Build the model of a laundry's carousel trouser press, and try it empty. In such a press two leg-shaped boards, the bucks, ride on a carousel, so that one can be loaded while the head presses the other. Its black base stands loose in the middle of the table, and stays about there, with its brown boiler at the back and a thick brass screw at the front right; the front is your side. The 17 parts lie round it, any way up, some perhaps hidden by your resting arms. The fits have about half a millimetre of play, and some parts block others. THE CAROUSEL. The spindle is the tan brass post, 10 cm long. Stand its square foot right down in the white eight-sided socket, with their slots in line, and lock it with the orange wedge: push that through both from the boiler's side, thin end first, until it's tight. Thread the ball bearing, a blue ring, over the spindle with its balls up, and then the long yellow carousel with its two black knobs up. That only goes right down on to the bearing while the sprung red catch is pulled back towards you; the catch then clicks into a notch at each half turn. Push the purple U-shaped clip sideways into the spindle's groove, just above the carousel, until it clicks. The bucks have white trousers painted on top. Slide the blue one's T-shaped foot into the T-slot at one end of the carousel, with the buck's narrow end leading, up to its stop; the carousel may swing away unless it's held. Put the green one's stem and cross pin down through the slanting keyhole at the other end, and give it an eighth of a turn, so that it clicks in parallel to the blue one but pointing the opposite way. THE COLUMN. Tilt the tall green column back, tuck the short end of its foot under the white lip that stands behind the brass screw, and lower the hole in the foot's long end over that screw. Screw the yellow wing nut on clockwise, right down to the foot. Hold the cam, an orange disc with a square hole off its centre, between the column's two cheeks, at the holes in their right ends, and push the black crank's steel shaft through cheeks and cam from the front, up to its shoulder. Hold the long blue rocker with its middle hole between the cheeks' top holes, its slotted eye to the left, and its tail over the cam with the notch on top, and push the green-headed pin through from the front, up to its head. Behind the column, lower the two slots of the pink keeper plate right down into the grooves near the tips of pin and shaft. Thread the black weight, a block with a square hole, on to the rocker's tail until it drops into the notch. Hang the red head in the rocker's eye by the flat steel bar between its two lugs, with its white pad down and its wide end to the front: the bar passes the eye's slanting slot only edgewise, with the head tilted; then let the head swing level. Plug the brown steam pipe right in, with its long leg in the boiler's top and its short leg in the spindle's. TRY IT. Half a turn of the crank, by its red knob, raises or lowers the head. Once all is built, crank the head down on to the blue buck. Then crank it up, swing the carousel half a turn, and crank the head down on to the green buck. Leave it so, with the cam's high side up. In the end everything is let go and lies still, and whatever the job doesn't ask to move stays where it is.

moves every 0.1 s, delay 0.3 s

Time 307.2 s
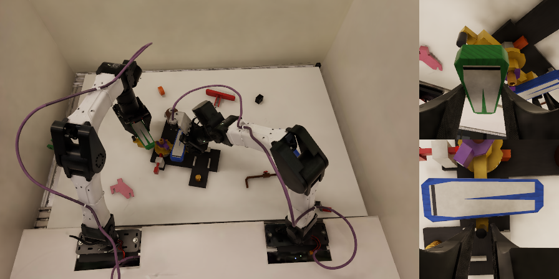C560 R474716367431570516521499598016 L436702374499600499583501556044

R500500499500500500485
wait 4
L499504500501500501490
L498507501
L497508501
L497511499
L496512498
L496510498
L497509498
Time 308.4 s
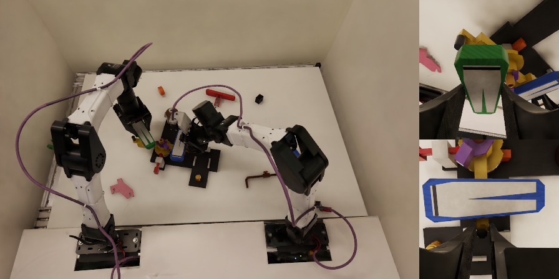C560 R474716367431570516521499598016 L436703375499600501582500557044

L498508498
L498509497
L498508496
L498507496
L498506496
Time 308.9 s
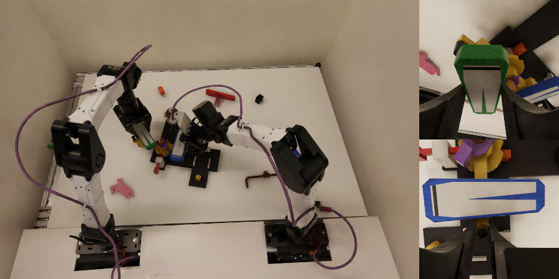C560 R474716367431570516521499598016 L435705375499600501582500557044

L498505496
L498504496
L498504496
L498503496
L498500498
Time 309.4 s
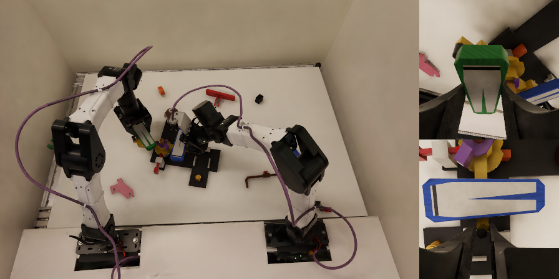C560 R474716367431570516521499598016 L435706375499600501582500557044

hold
L499498500
L500497500
L500497500
L500497500
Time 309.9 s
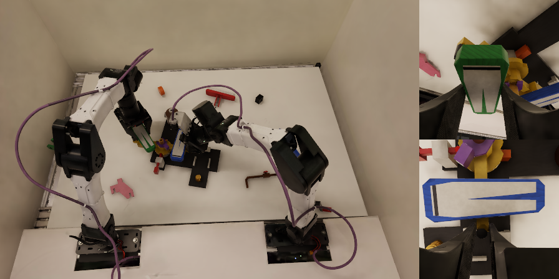C560 R474716367431570516521499598016 L435707374498600500582502557044

L500497499
L500498500
L500498500
L500498500
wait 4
L500501500
L500502501501500500490
L499504501
L499505501
L500505501
L500504501
L500504501
L500503501
L499503501
